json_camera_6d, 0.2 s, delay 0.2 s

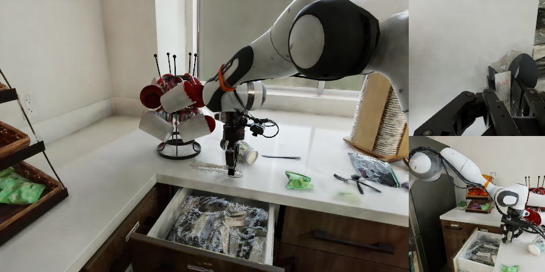R 98 122 883, -2 98 22, -29 20 -93, 27. Camera 467, 1 -93 -37
{"arm": {"position": [0.098, 0.122, 0.883], "rotation": [0.957, 0.078, -0.280, -0.291, 0.204, -0.935], "gripper": 0.027}}

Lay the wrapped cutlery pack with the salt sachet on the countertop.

{"arm": {"position": [0.093, 0.122, 0.898], "rotation": [0.966, 0.089, -0.242, -0.256, 0.222, -0.941], "gripper": 0.000}}
